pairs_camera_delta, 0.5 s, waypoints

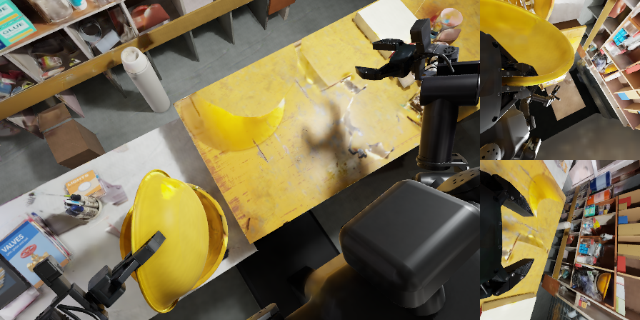R 395 -338 911, -65 -33 69, 60 -77 20, 103. L -192 180 641, 66 -63 40, 45 -9 -89, 17. Camera 1153, 0 -26 -97

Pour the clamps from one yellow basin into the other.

L: position x=+23 y=-17 z=+3 rotation rx=-0.4 ry=-9.3 rz=+12.3 grip=-17
